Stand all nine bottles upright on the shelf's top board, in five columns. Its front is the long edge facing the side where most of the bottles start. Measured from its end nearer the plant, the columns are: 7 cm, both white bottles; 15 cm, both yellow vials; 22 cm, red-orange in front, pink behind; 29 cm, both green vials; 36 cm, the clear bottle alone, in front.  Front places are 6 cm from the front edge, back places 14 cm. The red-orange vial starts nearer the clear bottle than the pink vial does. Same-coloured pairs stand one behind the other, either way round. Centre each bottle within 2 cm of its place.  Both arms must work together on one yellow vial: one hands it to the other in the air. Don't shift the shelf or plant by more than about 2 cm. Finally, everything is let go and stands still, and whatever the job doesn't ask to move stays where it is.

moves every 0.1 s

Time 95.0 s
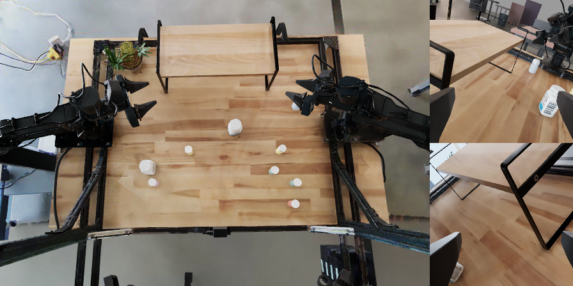C578 R564708342418536545557543570080 L450701334592512537539475412080

R500489492501495498500 L505495490500505504500
R500479483503491496500 L511490480500511509500
R501464468507481492500 L518500465502518518495
R502454459509474489500 L523513456503523524495
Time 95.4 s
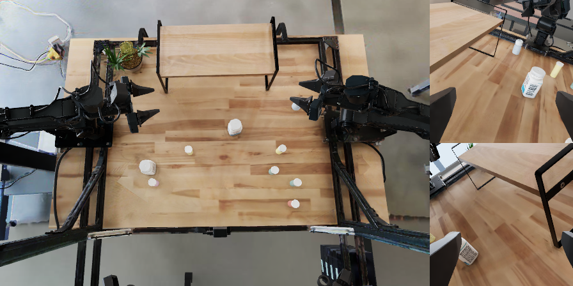C578 R565697333414540531546535582080 L455700324594528520526481405077

R503445457513468487500 L523527454506525529481
R504442459515468486500 L521535457507524532484
R506439460517467488500 L519536455509524530479
R507440461516467489500 L517533454509524527487
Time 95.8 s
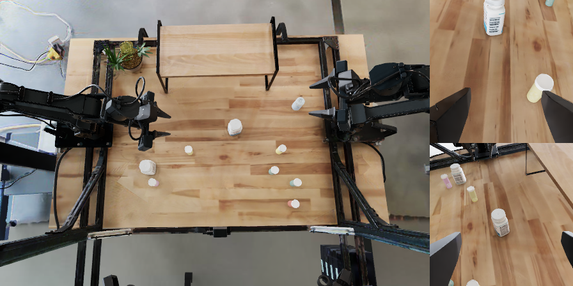C578 R567673316414551501507510599080 L464714306576565495498496400052

R509441459512467493500 L513523460508520519492
R510443455508467496500 L510515467506516513500
R512448453504469499500 L505507482502508506500
R513452453502470500500 L501504494500503502500
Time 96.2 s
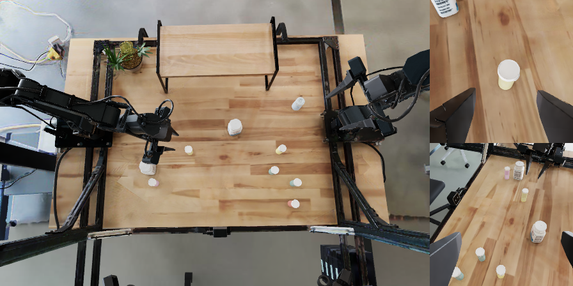C578 R573651298423556469463499593080 L467719296563577487480500402048

R511465463501477500500
R508476472500483500500 L499502500
R504489485500491499500
R501496496
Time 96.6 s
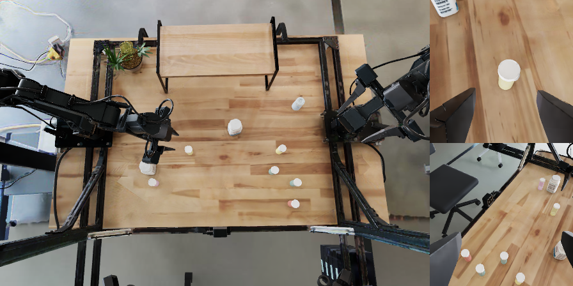C578 R576642289431556454445500583080 L467719296563577487480499402048

hold
hold
hold
hold
R489506506500506500500 L507511497
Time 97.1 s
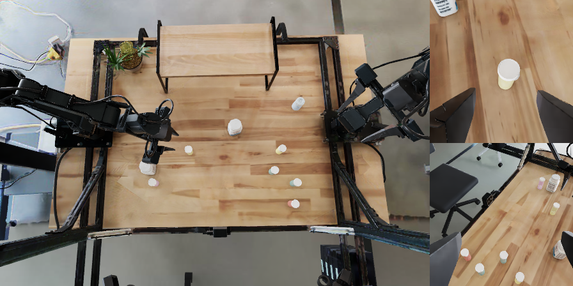C578 R575643289430556455446499584080 L468720295563577486479499402048

R477511512500512501500 L515520494
R461518520499518502500 L521527492
R450522526499521503500 L524529491
R443525529499521504500 L520525493
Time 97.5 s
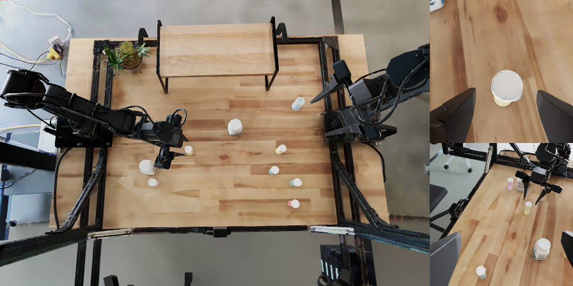C578 R558650297420554474468499595080 L475731293562577486479499402048

R442527529499519504500 L515517496500501500500
R441527530499516504487 L507508499500501500462
R440526530499514505487 L503502500500500500462
R440526529500512505482 L501500500500500500475
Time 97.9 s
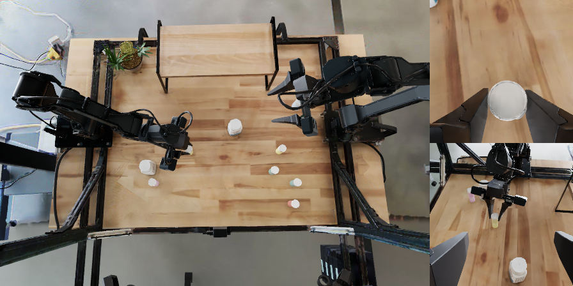C578 R532663308414550492490499600066 L478734292562577486478499402028

R441526528500510505489 L501499500500500500483
R441526529500509504484 L501489502500499500483
R441526530500508504489 L501479504500498500483
R443524529500507504494 L502463516500495500490
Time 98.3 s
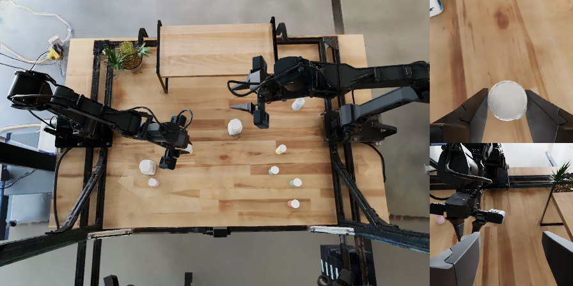C578 R508674319411546503503499600049 L478728293562577487480499402028

R445523528500506504500 L504451527500492500490
R458517521500504502500 L506444538500488500490
R469512514 L507442543500486500490
R485506506 L506438543500486499490
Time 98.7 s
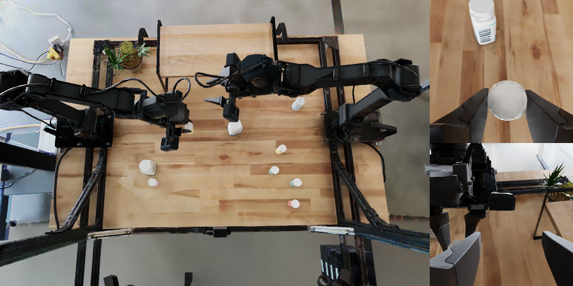C578 R493681326410544507507499600048 L481706309563577497497499400028

R495502502 L503437540500488499490
L502440538500489500490
L503443537500489500490
L505459529500491500490
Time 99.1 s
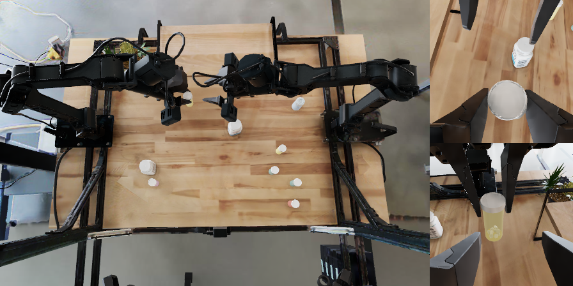C578 R492681326410544507507499600048 L482683324564577508513499401028

L506473521500493500490
L504488511500497500490
L501495504
hold
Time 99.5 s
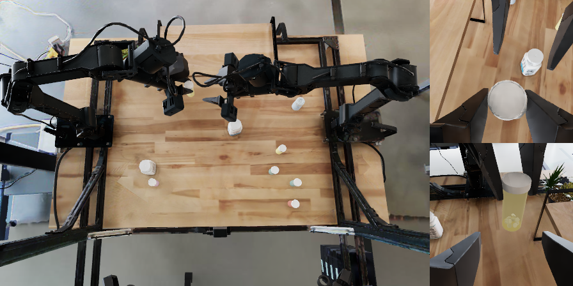C578 R492681326410544507507499600048 L483678328563577510517499401028

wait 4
R491505503500501500500
R481509506
R474511506
R471511507
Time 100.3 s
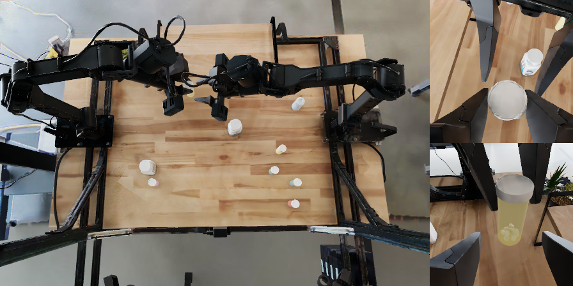C578 R484685328410544508508499600048 L483678328563577510517499401028

R476509504
R482507503
R492502500500500501462
R498501500500500501462
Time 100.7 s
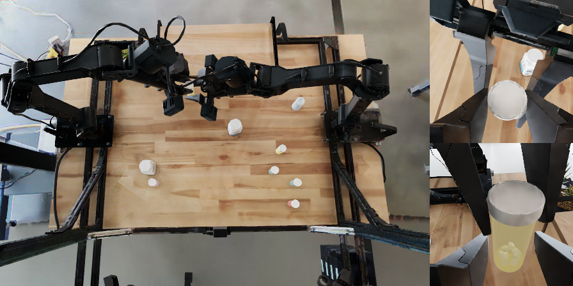C578 R478688329410544508508499600029 L483678328563577510517499401028

R500499500500500500474
R500499500500500500489
R500499500500500500489
R500499500500500500490
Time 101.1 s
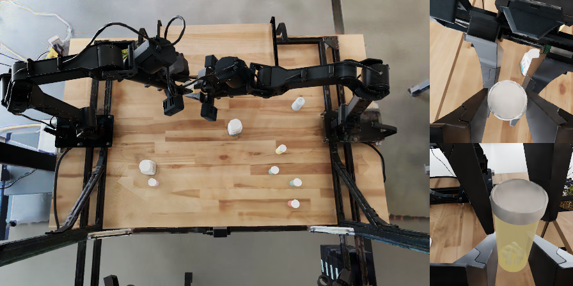C578 R478688329410544507508499600021 L483678328563577510517499401028

hold
hold
hold
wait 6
L500500501500500500521
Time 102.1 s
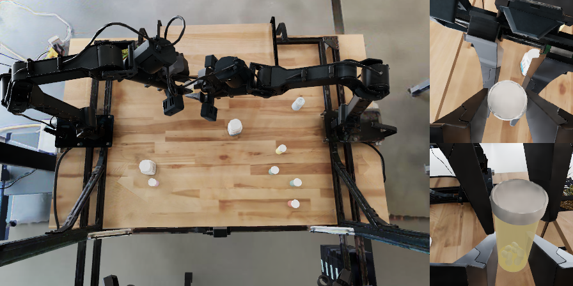C578 R478687329410544507508499600021 L483678328563577510517499401029

L500500500500500500521
L500500500500499500516
hold
hold
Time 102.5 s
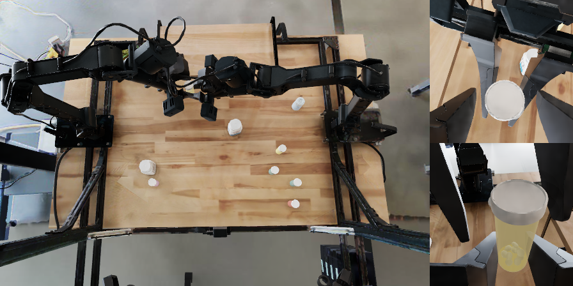C578 R478687329410544507508499600021 L483678328563577510517499401047

hold
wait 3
L491498495500502500500
L481496488500503500500
R501503508500501500490 L468509476500506501500
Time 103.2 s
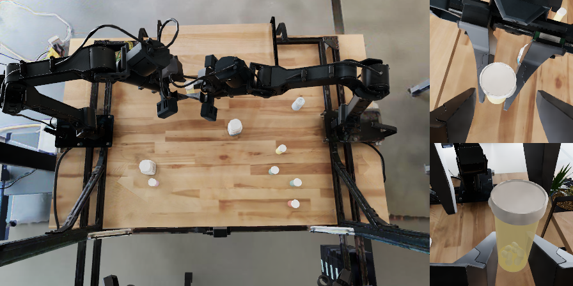C578 R478687329410544508508499600021 L478678324563577509514500401047

R502507516500503501490 L460522466500510501500
R505509534500507500490 L457532461500513502506
R507508547500510500490 L456535460500515503506
R509511560500512500490 L457539460500517504513
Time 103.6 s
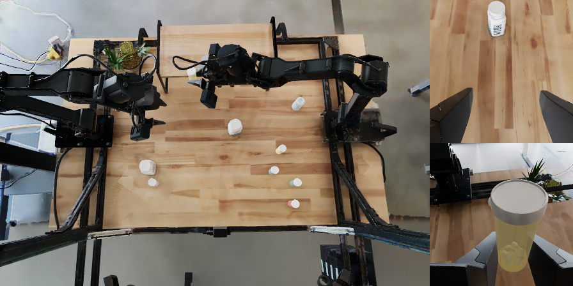C578 R480690341411543515517499599021 L463688310562579499498500400053

R510516566500514500490 L458540460500518504510
R510518568500514500490 L458540460501521504515
R509517567500514500490 L457540460501522504510
R509512564500513500490 L459538461501524503507
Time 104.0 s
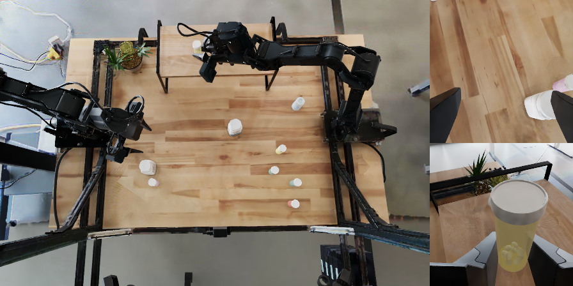C578 R483697371417544534537499593021 L444706291553582480465500406071

R509507561500512500490 L461537462500524501500
R507507545500509500490 L474530472500519500500
R504509530500506500490 L484524479500513500500
R501506513 L494511490500505500500
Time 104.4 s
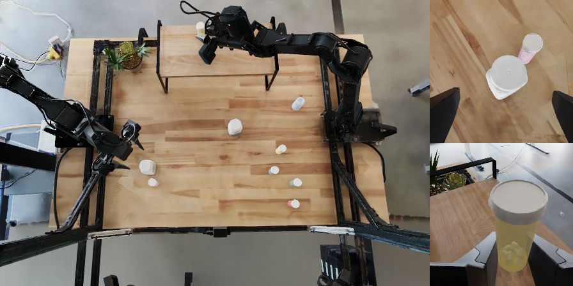C578 R485701388421544543548499588021 L434717281547582468444500417073

R500502504 L498504497
hold
hold
hold
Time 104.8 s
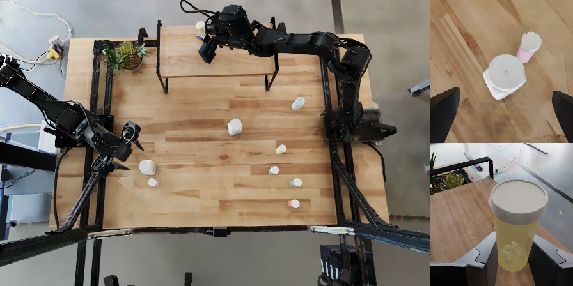C578 R485701389421544544548499588021 L434717281547582468445500417073

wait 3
R501507501 L505510496
R501513500 L511520492
R501515498 L514524489
R500511498 L515525489
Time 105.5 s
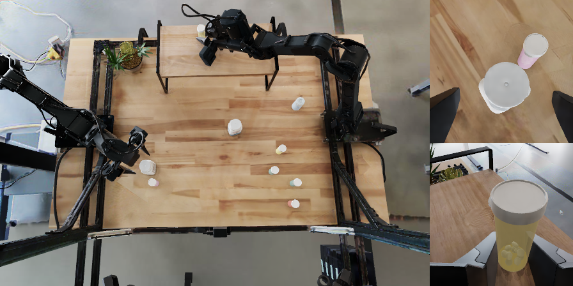C578 R486705388421543544548499588021 L439725277546583468444500417073

R500507499500500500527 L512520492
R501503500500500500527 L509514494
R500501500500500500520 L504507497500500500460
L501502499499500500460
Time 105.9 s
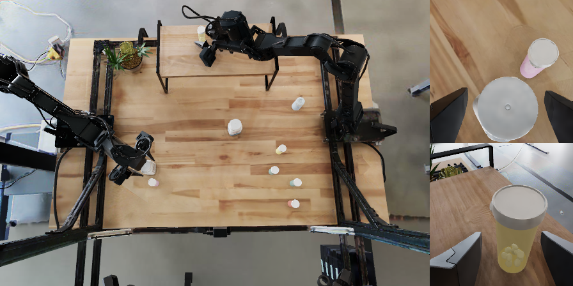C578 R486706388421543544548499588047 L442729275547582468444500417052

L500500501500500500467
L499501500500500500485
L499501500500500500485
L500501500500500500485
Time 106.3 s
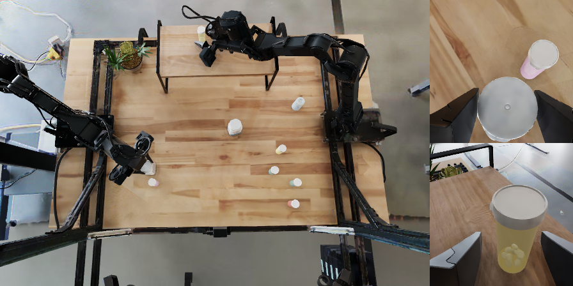C578 R486706388421543544548499588047 L442729275547582468444500417043

R510494494500500499500
R520487488499500498500 L499502501
R532490471498498496500
R540496458497496494500
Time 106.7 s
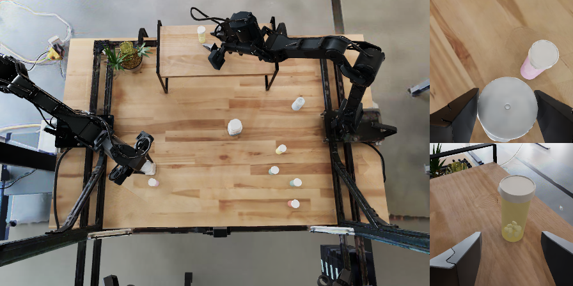C578 R495702381422547542547499588047 L442729275548582468444500417043

R540503444496493492500 L501491505500498500490
R538503439495492492500 L503482510500496501490
R534503436495490491500 L511469527500487500490
R532502437496488490500 L518463542500479499490
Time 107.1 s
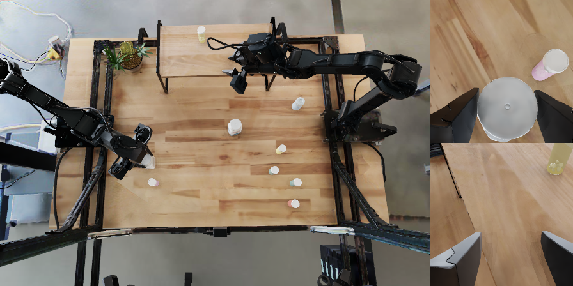C578 R511703357424559529535499593047 L444721283550583474454499411043

R532503436496487489500 L522462555500473499490
R532503435496486489500 L524463561500471499490
R533505435497484488500 L526464564500470499490
R534506436497483487500 L526465564500471500490
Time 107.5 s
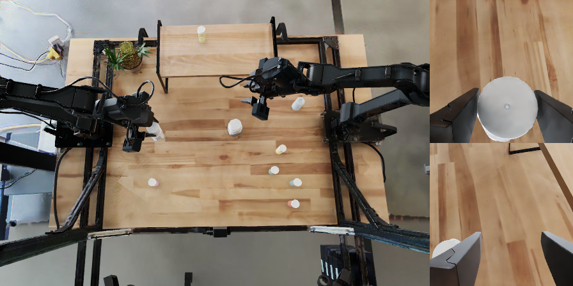C578 R525704331431571511515500599047 L454707308556583496494500400043

R535507437498481487500 L526465564500473500490
R536508438499480487500 L526464564500475499490
R538512439501478487500 L525465563500477499490
R539513439501477488500 L524465564500479499490
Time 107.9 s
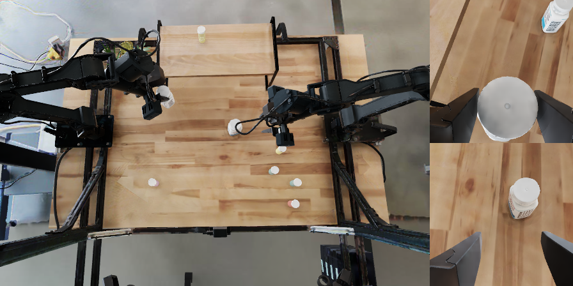C578 R540708306444583492486500599047 L464693334555582515528499404043

R541515441502475489500 L521470567500480500490
R542516443503474489500 L517474569501481500490
R543519445504473490500 L513482572501481499490
R544521446504472491500 L510487574500481499490
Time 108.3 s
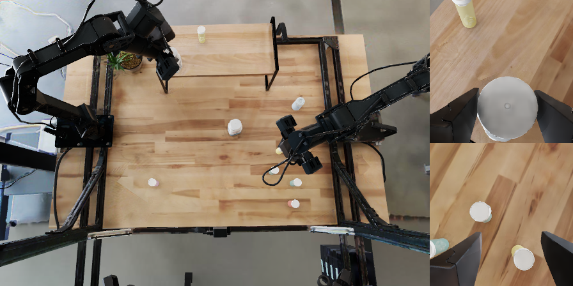C578 R558715283463590479450500587047 L470685362549582529553499415043

R542524450504472493500 L506495573500483500490
R540523454504474494500 L504499570501485500490
R529521466503480496500 L502507552501490500490
R520517475502486498500 L502513535500493500490
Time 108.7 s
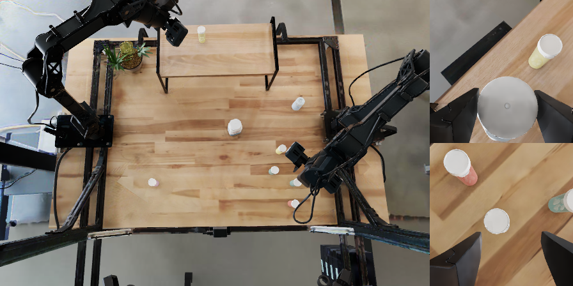C578 R573723267477594474426500567047 L470686387542583538568500426043

R509510488501494499500 L501508516500497499490
R503503496 L501502505
hold
hold
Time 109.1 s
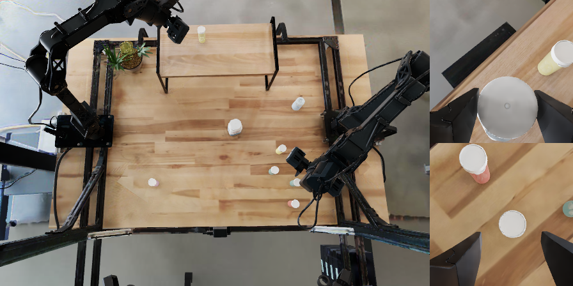C578 R574725265479594473423501564047 L470688389542582539569499427043

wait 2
L500506500
L501513499
R497504498 L501513500
R493508497500501501500 L500510500
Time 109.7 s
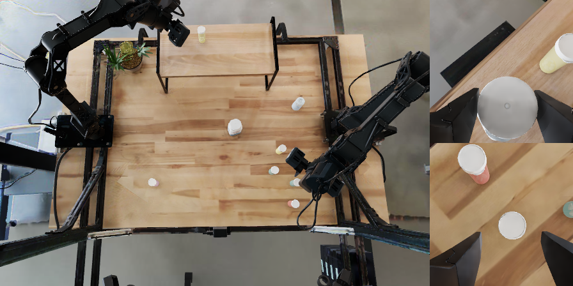C578 R573726264478594473423501564047 L471692389542582539569499427043

R493523496 L499505500500500500532
R496536496 L499502499500500500532
R497533497 L500502500500500501524
R496523497 L500501500500500501505
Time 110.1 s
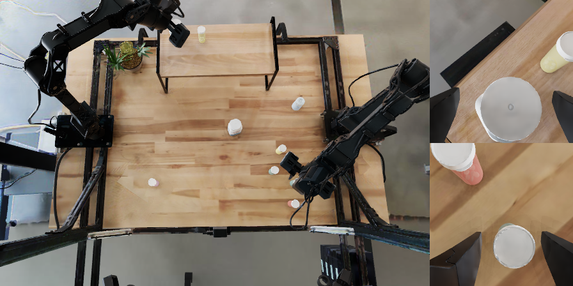C578 R572737263478594473424500565047 L471692389542582539569500427073

R498511498500500500463 L497488497
R499504499500500499463 L493476494
R500501500500500499475 L501471488500502500500
R500500500500500500487 L510473483500505499500
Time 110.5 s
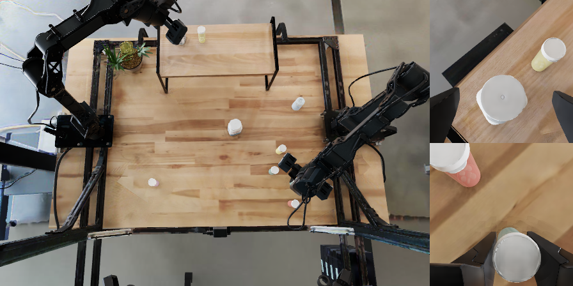C578 R571739262478594474424500565024 L470684386543582538567500426073

R500492505500502500487 L528484469500510500500
R498483509500503500487 L541493459500515500500
R493471524500509500490 L548503451500517500500
R489464538500515500490 L549506451500517500500
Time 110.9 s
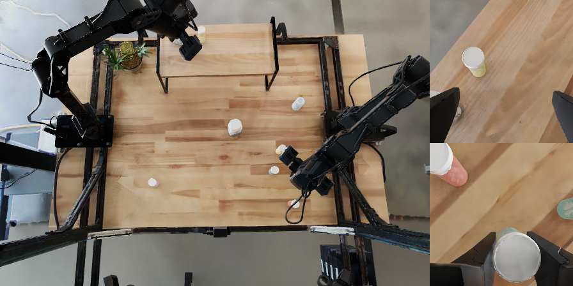C578 R569731269476594476430500571024 L487682369550582529551499414073

R487462550500521500490 L549510450500516500500
R485462556500525500490 L548512450500516500500
R484462560500528500490 L547515450500515500491
R485463561500529500490 L547516450500515500491
